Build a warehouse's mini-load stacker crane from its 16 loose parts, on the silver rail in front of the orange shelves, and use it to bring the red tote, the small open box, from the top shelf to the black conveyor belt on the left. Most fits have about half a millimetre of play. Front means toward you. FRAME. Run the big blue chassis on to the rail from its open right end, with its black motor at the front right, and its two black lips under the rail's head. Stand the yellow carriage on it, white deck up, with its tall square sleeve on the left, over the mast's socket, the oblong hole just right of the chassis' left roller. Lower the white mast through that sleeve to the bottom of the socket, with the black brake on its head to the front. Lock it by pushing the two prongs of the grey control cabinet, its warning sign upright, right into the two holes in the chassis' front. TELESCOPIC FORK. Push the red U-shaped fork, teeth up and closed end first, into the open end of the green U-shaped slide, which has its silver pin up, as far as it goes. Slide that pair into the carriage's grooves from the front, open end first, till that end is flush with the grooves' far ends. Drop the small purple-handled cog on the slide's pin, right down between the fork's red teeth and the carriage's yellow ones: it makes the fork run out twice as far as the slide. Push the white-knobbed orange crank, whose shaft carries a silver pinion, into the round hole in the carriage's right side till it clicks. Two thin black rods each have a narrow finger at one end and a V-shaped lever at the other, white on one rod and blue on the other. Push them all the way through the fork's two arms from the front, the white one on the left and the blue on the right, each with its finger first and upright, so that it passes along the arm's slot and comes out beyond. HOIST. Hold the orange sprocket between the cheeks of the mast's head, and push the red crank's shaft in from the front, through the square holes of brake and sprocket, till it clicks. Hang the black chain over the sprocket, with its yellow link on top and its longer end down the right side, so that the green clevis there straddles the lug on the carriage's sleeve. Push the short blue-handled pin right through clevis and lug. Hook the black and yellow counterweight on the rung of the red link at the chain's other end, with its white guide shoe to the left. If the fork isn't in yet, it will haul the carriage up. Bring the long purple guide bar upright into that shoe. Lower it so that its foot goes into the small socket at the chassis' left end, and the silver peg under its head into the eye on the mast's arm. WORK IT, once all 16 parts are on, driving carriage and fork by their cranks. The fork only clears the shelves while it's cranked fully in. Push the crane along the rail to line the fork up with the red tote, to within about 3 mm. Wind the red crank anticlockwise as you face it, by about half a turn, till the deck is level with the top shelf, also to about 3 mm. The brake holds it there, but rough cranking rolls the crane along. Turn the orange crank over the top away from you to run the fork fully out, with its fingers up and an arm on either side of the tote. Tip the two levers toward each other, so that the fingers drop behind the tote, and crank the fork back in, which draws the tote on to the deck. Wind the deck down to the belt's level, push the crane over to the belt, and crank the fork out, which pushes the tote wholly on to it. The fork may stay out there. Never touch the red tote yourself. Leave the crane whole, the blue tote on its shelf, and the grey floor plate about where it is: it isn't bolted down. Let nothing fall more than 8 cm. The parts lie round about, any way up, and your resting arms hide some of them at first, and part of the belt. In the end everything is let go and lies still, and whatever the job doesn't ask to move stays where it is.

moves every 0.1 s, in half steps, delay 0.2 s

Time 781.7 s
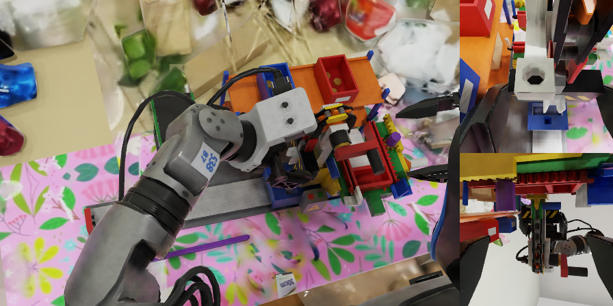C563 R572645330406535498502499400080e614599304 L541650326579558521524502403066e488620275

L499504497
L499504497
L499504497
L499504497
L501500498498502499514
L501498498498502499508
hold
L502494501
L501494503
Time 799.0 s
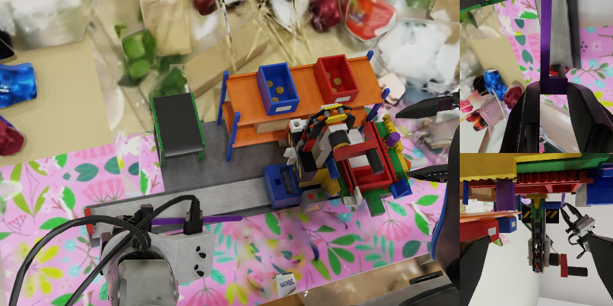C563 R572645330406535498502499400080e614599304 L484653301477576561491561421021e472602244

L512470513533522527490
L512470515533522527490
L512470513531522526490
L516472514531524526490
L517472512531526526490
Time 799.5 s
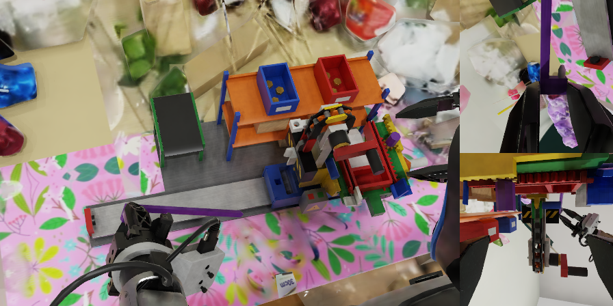C563 R572645330406535498502499400080e614599304 L487648305476554581466573441021e473605243

L519474511531528526490e506510483
L521474512530528524490e505508485
L522472515530530524490
L523470519532530524490
L516484508518520515490
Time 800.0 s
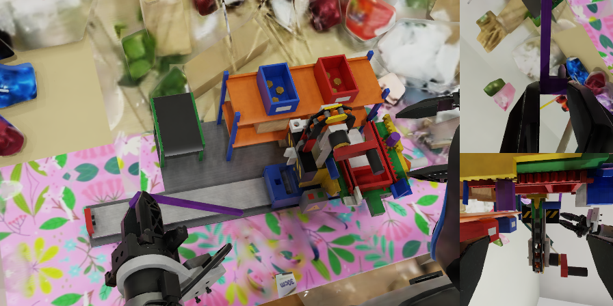C563 R572645330406535498502499400080e614599304 L490642308485531594443575466021e474607241

L510492502508510507490
L507496498
L505498498
L505498498
L505498498
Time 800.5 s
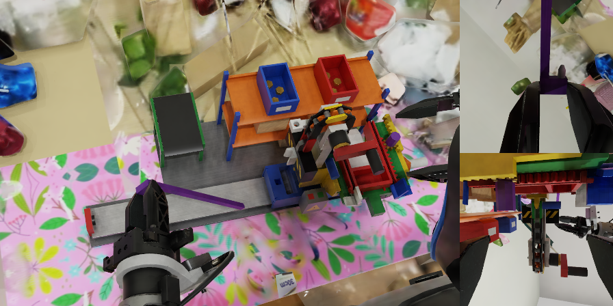C563 R572645330406535498502499400080e614599304 L492640309491522597436573477021e474608241

L505498498
L505498498
L505498498
L505498498
L505498498
L505498498
L505500498
L503500497
L503500497
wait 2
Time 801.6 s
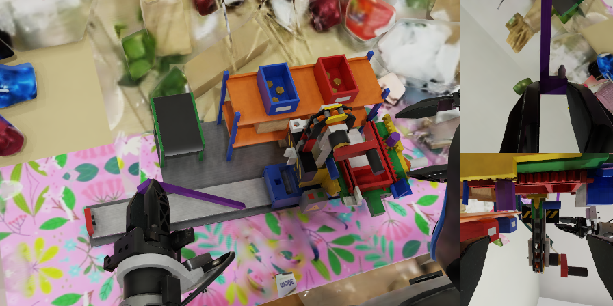C563 R572645330406535498502499400080e614599304 L492640309492522597436573478021e474608241

hold
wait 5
L507494505510510508490
L514486509518522515490
L519484513522530523490
L522484515523532523490
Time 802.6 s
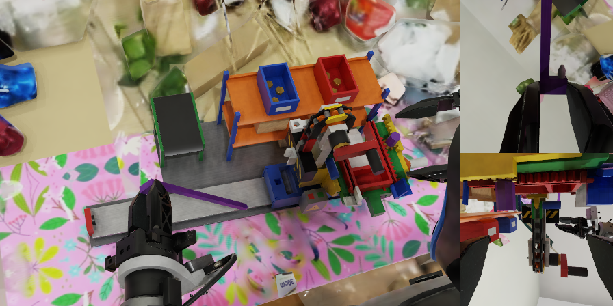C563 R572645330406535498502499400080e614599304 L493639309496517598432572485021e474607241

L524484515523532523490
L524484515522532523490
L525484518522534523490
L525486518522534523490
L524486517519534524490
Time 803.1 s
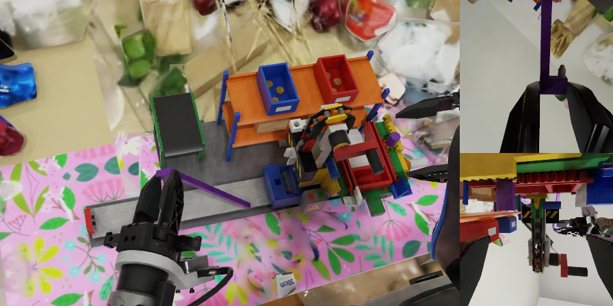C563 R572645330406535498502499400080e614599304 L499635312519502598421560514021e474608243

L524486515519534524490
L524486515517534523490
L524488517517534523490
L525488518515534523490
L525488518515534523490
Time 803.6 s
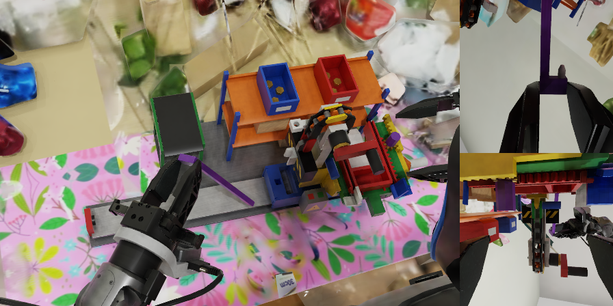C563 R572645330406535498502499400080e614599304 L506632315545494589421542544021e473607246

L525488518513536522490
L525490520513536522490
L525490520511534523490
L525490520511534523490
L527490520511534523490
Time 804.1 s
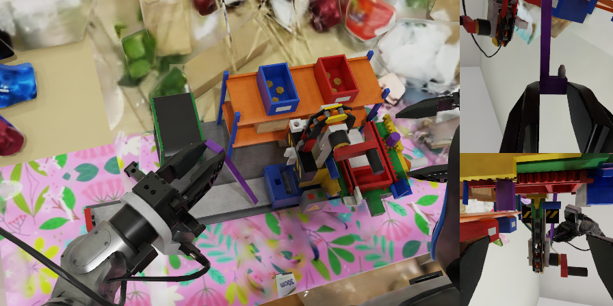C563 R572645330406535498502499400080e614599304 L513630318570495571432524569021e473607252

L526490522509534522490
L525490524509534522490
L525490524506534524490
L527490525506532524490
L528492523504530523490
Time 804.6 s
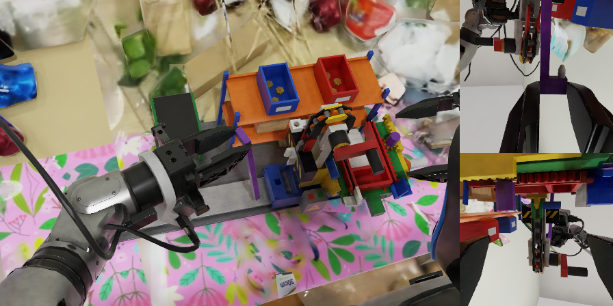C563 R572645330406535498502499400080e614599304 L521629320588505547453508588021e474606261

L517494517503520514490e510480544
L513494517502514511490e509478539
L511494517502510507490
L513494517500510506490
L512490519502508505490
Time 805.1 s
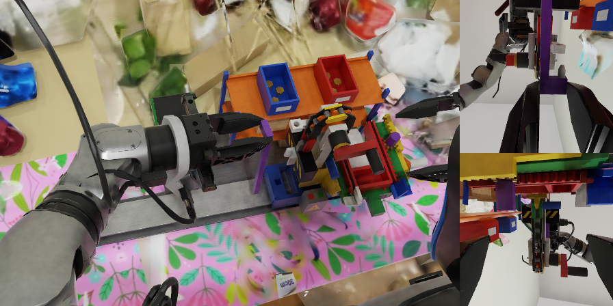C563 R572645330406535498502499400080e614599304 L527629322594517529470501595021e476604270

L510488519504508506490
L507486517505506504490e509480527
L508486518e508476524
L508484518
L507488517501494496490
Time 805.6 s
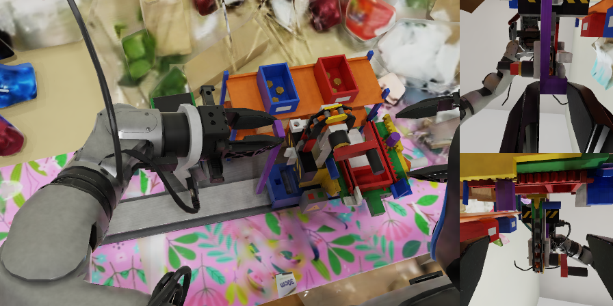C563 R572645330406535498502499400080e614599304 L530630323595522521479500598021e478602274

L502482518503494497490
L500480517503496497490
L501480515503498497490
L498480516503496497490
L498480516506496496490
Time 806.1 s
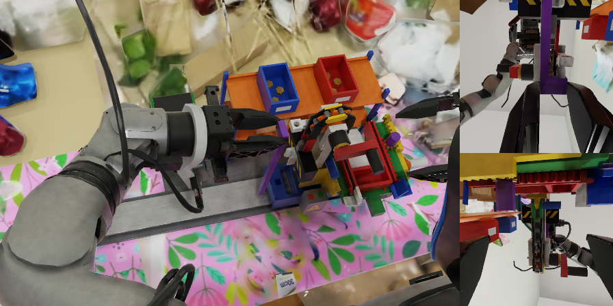C563 R572645330406535498502499400080e614599304 L531631323595522521478501597021e478601275

L498480516506496496490
L498478516506496496490
L498480516505496498490
L498480516505496498490
L498480516503496497490
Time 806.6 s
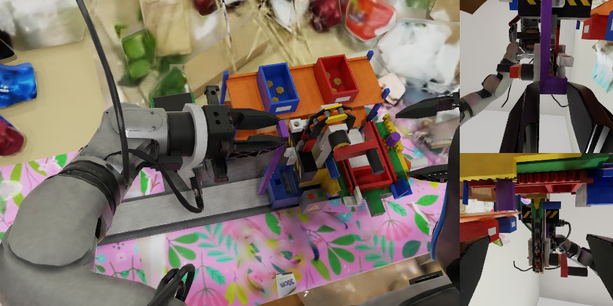C563 R572645330406535498502499400080e614599304 L531631323595522521478501598021e478601275

L498480516503496497490
L498480516505496498490
L498480516506496496490
L498480516506496496490
L498480516506496496490
L498480516505496498490
L498480516505496498490
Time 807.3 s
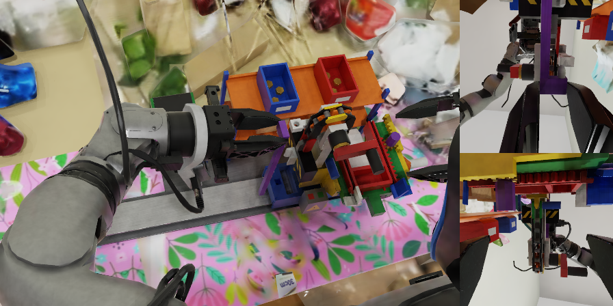C563 R572645330406535498502499400080e614599304 L531631323595522521478501598021e478601275

L499482515
L497484514
L497484514
L497484514
L497486514
L498486512
L498484512
L500484513
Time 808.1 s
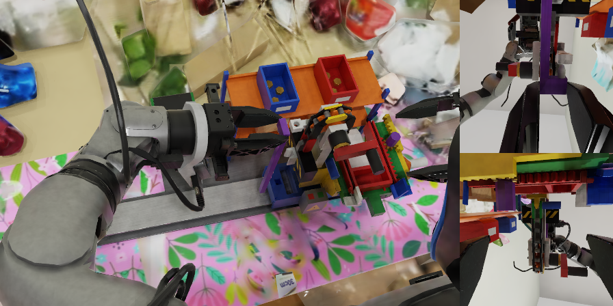C563 R572645330406535498502499400080e614599304 L531630323595522522478501597021e478601275

L498484512
L498484512
L500484513
L500484513
L498484512
L498486512
L500486513
L498484512
L500484513
L500484513
L498484512
L498486512
L498486512
L500486513
L500484513
L500484513
L500482513
L502480513504496495490
L502478513504496495490
L504476512504496495490
L504478512503496497490
L506480513e504482512
L506484513e505482515
L507488511
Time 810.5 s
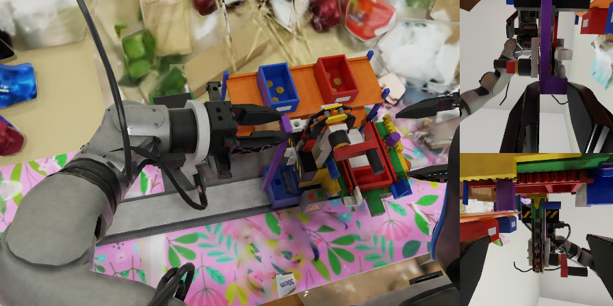C563 R572645330406535498502499400080e614599304 L532628324595521523476500597021e479600276

L507492509
L507488511
L505486510
L502486511
L502486511
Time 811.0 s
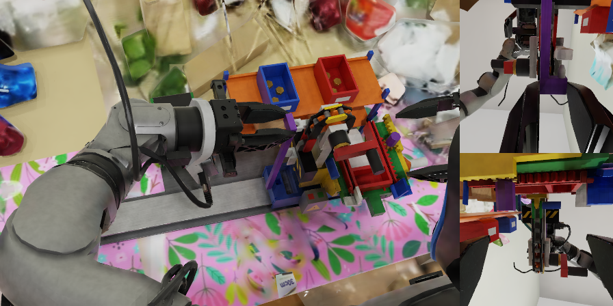C563 R572645330406535498502499400080e614599304 L533629324595521523476501597021e479599277

L500486511
L500486511
L500486511
L500486511
L500486511
L498486510
L498486510
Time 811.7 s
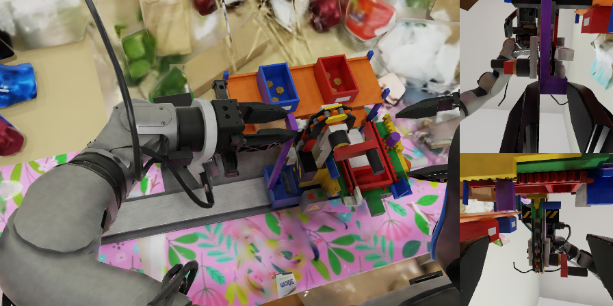C563 R572645330406535498502499400080e614599304 L533629324595521523476501597021e479599277

L498486510
L500486511
L498486510
L498486510
L498486510
L500486511
L500486511
L498486510
L498486510
L498486510
L500486511
L500486511
L500486511
L498486510
L500486511
L499488508
L499490508
L499490508
L499490508
L500490506
L499490508
L499490508
L499490508
L500490506
L499490508
L499490508
L499490508
L499490508
L499490508
L500494506
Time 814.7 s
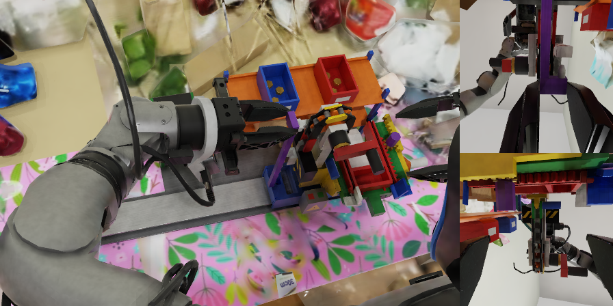C563 R572645330406535498502499400080e614599304 L533628325595520523476500597021e479598277

L501494504
L500494506
L499494504
L500494506
L500492506
L502492507
L502492507503498499490
L502492507
L501492509
L502494507
L502494507
L500492506
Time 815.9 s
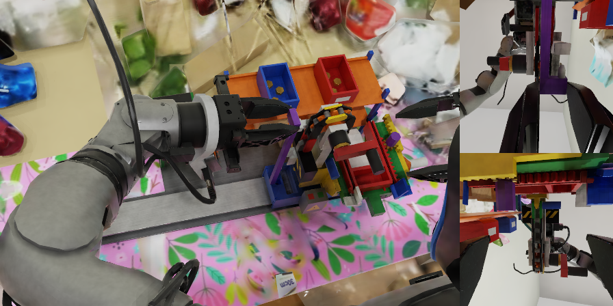C563 R572645330406535498502499400080e614599304 L534627325595520524476500597021e479598278

L500492506
L500492506
L498494506
L498494506
L498494506e504492508
L499494504e504492508
L499498504
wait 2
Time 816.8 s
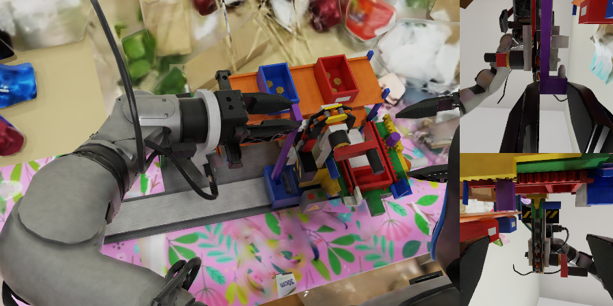C563 R572645330406535498502499400080e614599304 L534627326595520524476499597021e480597278

hold
hold
L502500501
hold
L504500499
L506502500
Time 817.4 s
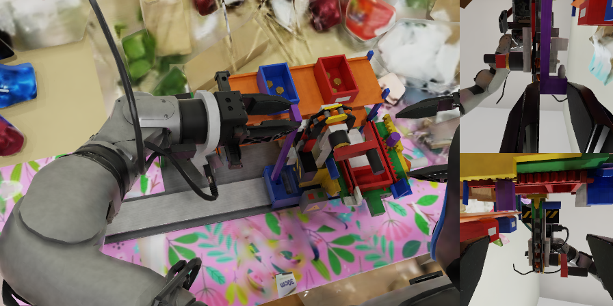C563 R572645330406535498502499400080e614599304 L534627326595519525475499597021e480597279

L506502500
L506500500
L507500498
L507502498
L509502499
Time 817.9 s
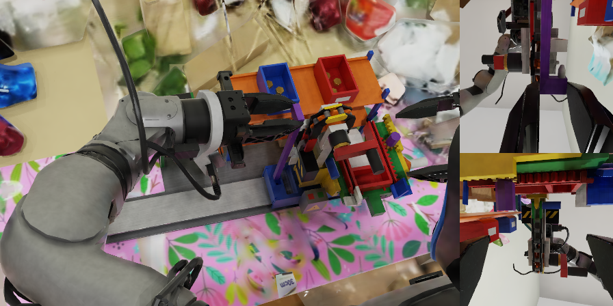C563 R572645330406535498502499400080e614599304 L535627327595519525475499597021e480597279

L509502499e505492508
L505504498e505490508
L503504497
L501506496
hold
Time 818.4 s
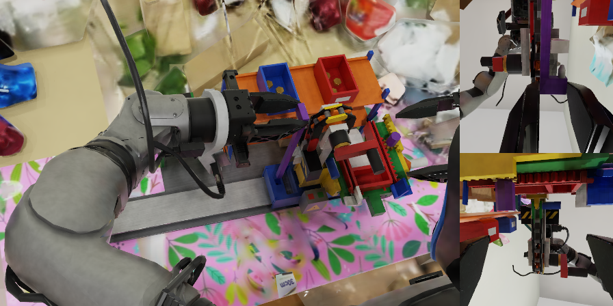C563 R572645330406535498502499400080e614599304 L536627327595520525475499597021e481596280

hold
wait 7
L501500498
hold
hold
hold
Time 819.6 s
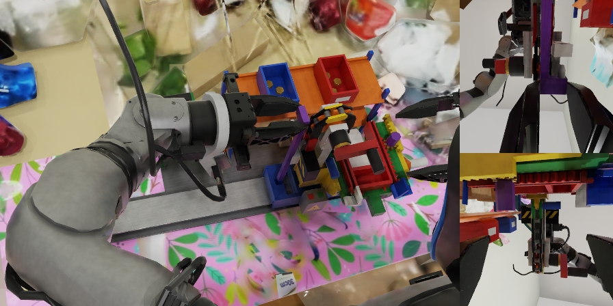C563 R572645330406535498502499400080e614599304 L537627326595519524475499597021e481596280

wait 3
L500502500
hold
L500504500501502503490
hold
L501504498
L500504500
L500506500
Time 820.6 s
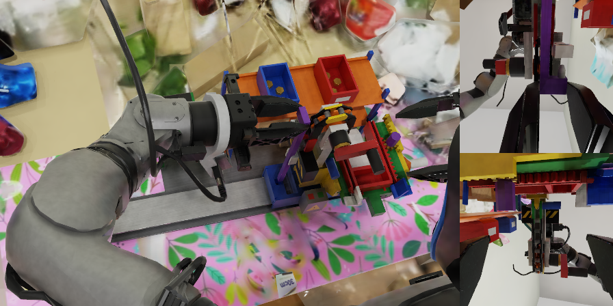C563 R572645330406535498502499400080e614599304 L537628326595520524475499597021e481596280

L500506500
L500508500
L501508498
L500508500
L500506500
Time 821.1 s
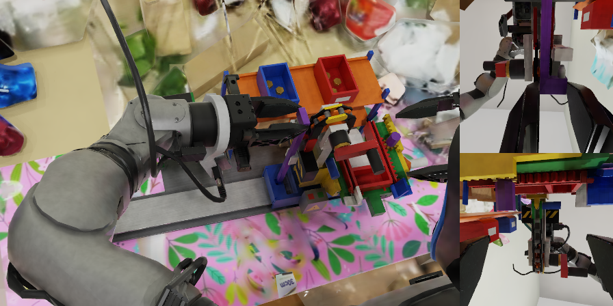C563 R572645330406535498502499400080e614599304 L537628326595520524476499597021e481597281

L500506500
L500508500
L500508500
L500510500e506498506
L500510500
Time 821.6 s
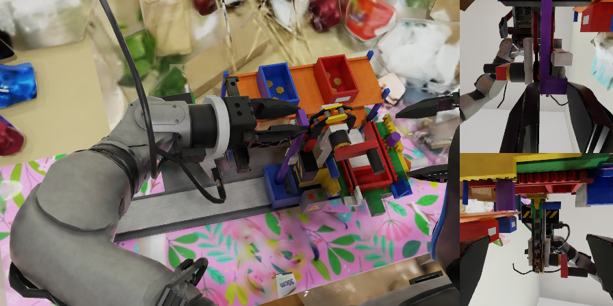C563 R572645330406535498502499400080e614599304 L537629326595520524476499597021e482597281

L497510501
L497508501
L499508502
L499510502
L499508502
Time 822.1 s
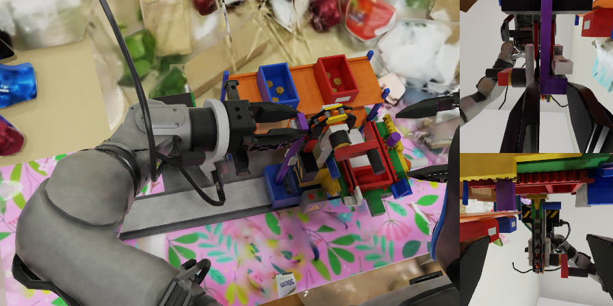C563 R572645330406535498502499400080e614599304 L537631326595520523476498597021e482598282

L499506502
L499504502
hold
hold
hold
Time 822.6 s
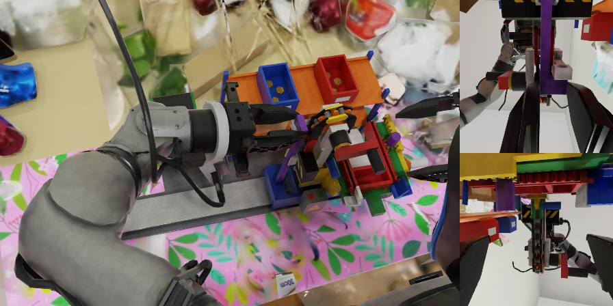C563 R572645330406535498502499400080e614599304 L537632326595520523476498597021e483598282

L500502500500498500521
L500502500500498500521
L501502498500500500514
hold
hold
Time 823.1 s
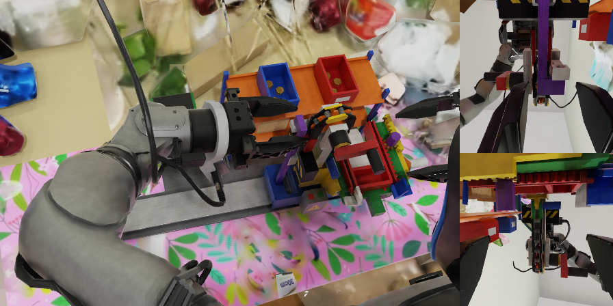C563 R572645330406535498502499400080e614599303 L537632326595520525475498597040e483598282

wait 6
R504488499490508505500 L490500498
R507476498479514510500 L481498495
R507472498477516511500 L478496496
R502478501479514510500 L473492499
R502484501481514510500 L471490498
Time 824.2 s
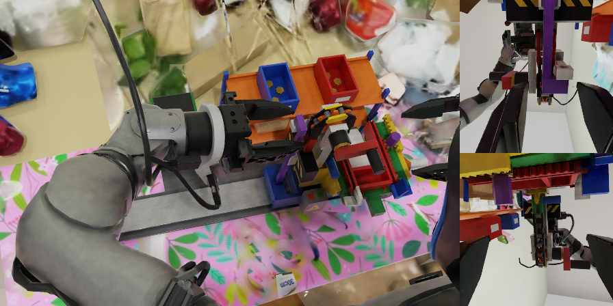C563 R574643330405532501496491401080e615597303 L535632325595520523477498597040e482598281

R504486501481514510500 L467490497
R504486499482514508500 L469490497
R509486499475518510500 L485492495489494490500
R509486499467522514500 L501492492477490481500
R511488500464524517460 L511492487469488474500
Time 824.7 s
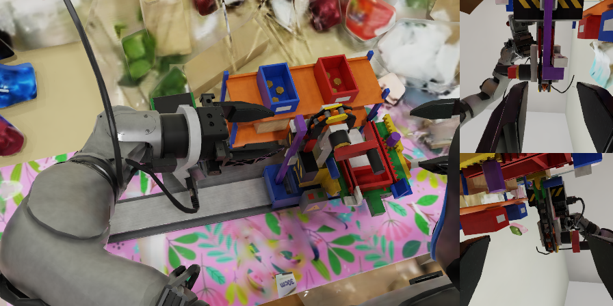C563 R575640330404527507486476404080e618594301 L529631323595520524476500597040e480598278

R511488500464526517460 L516494485465488473500
R511490500462526516461 L516494486465486473500
R511492498462526518480 L516494486465486473500
R511496498462526518493 L514494486465488473486
R511498498462526516500 L514494486465488473486
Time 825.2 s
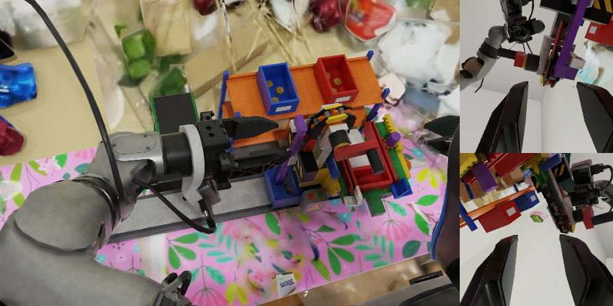C563 R578638330404520520473450418028e620592299 L531630320595508529470528591040e478598276

R511500498462526516500 L514494486465488473492
R512504496462526516500 L514496484465488473500
R514508497462526516500 L516496485466488471500
R514510497462526516500 L516494485465488473500
R514512497462526518500 L514494486465488473500
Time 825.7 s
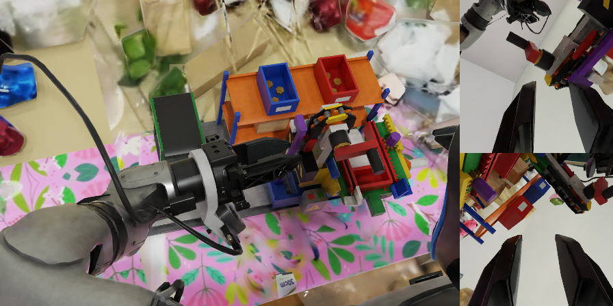C563 R581639330407516534466427441027e621591297 L534630316593498536471556578027e477600273

R514514497462526518500 L514494484465488473500
R515518495462526516500 L515496482465488473500
R515520495460526515500e509506486 L517496483465490473500
R513524494460526515500e509508486 L517496483465490473500
R511522500462526518500 L517496483463490472500
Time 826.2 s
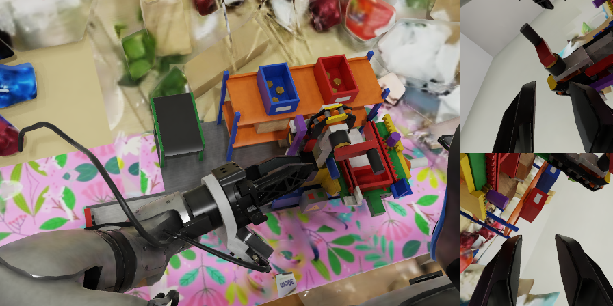C563 R584642329413517547466411470027e622591296 L537629313588490546478578558027e476602270

R508522503466526517500 L516496480463490472500
R511530498462526516500 L515498482465490473500
R510522495475518510500 L511498487477494481500
R508522495477516511500 L510496489481494482500
R508524495475516510500 L511496487479494482500
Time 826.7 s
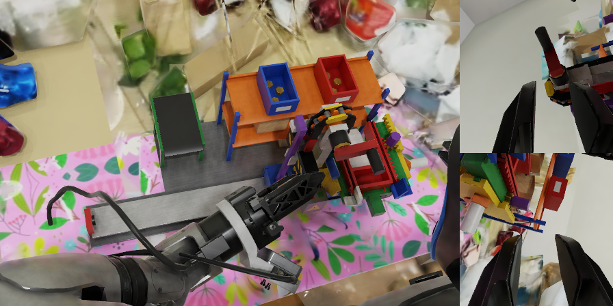C563 R587647329421521557474403499027e623593294 L539629310582486556490593537027e476605268

R510526495473516509500 L512498485477494481500
R511526493476514508500 L511496487478494484500
R509526493478514507500 L511496487480496484500
R509526493481512506500 L511496487482496485500
R509522493481512506500 L510498489486498486500
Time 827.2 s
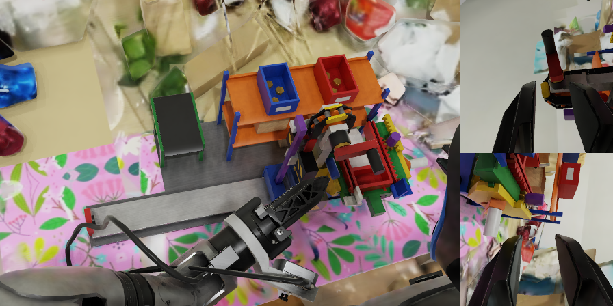C563 R588652329426524562481403516027e622595294 L541629308577486562499597523027e476607266

R507522492483510505500 L510498489488498487500
R505516491488506504500 L508498490490500492500e500510487
R505516491489504502500 L507496492492500493500e498508487
R505516491489504502500 L507494492494500494500
R503518491489504502500 L510492489495502492500
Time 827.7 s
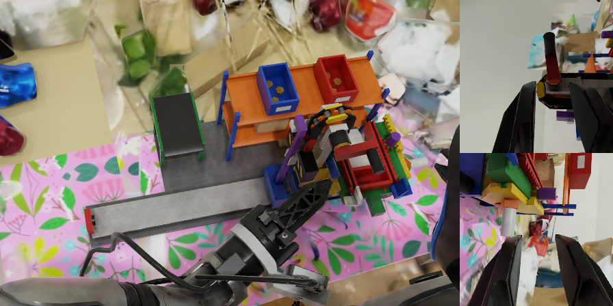C563 R589654329429527565486404524027e622597294 L541630308574487566504599515027e476608265

R503518491489506502500 L510494489493502491500
R505518491489506502500 L509496488493500491500
R506518489490506503500 L508498490490500492500
R506518489491504501500 L508496490492500493500
R505516491491504501500 L508496490492500493500
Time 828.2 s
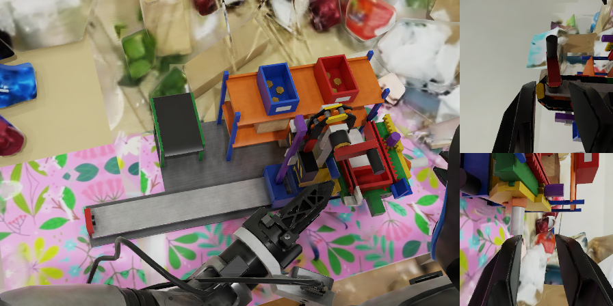C563 R590657329430529566489405530027e622599294 L542629307573486567508599512027e476609264

R505516493490504503500 L508498490492500493500
R505518491489504502500 L508498490490500492500
R505518491489504502500 L508498490491500490500
R503516491491504501500 L508496490492500493500
R503512491493502502500 L507496492496502494500
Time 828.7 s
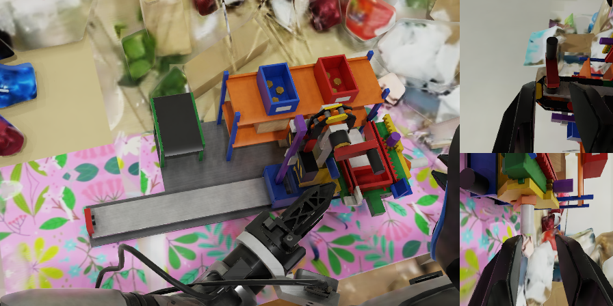C563 R590659329432531566491406534027e621600294 L542629306571487569511599507027e476610264

R503508491494502500500 L505496493
R503506491 L505498493
R502506490 L505498493
R503506491 L505498493
R503506491 L505496493
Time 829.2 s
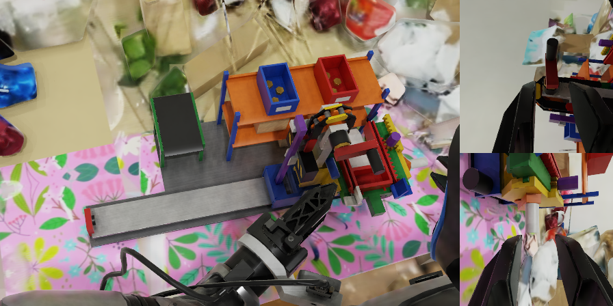C563 R590660329432531567492407536027e621601294 L543629306571487569512599506027e476610263

R503506491 L504496495
R503506491 L504496495
R503506491 L505498493
R503506491 L505498493
R503506491 L505498493
R503504492 L505498493
R501502496 L505498493
L505498493
L504496495
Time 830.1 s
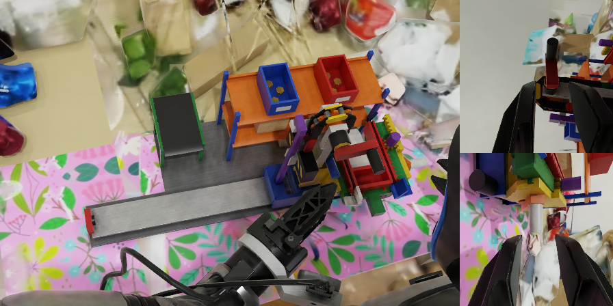C563 R590661328433533566492408537027e621601294 L543629306571487569512599506027e476610263

L503496497
L501498496
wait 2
R497502503
R493504508
R490506509
R490506511
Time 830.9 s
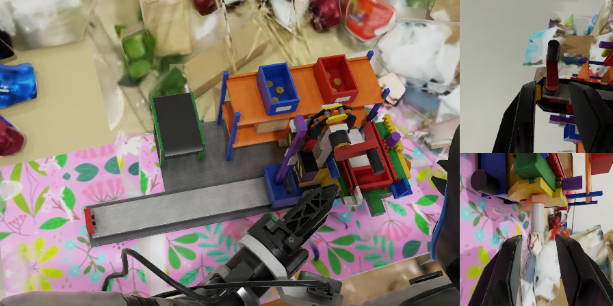C563 R590661328433533566492408538027e621601294 L543629306571487569513599506027e476610263

R491504514
R489502513
R487502512
R490500511
R490500511
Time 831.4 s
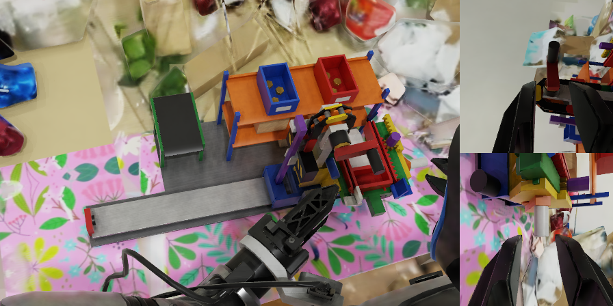C563 R589663329433534566492408539027e620602295 L543629305572487569513599506027e476610263

R490500511
R489502513
R489502513
R489500513
R490500511
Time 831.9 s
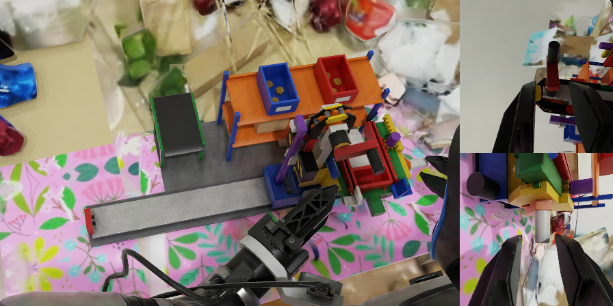C563 R587663330433534566492408539027e619603295 L543629305572487569513599506027e476610263

R491500512
R490500511
R492498510
R493498508
R495496509
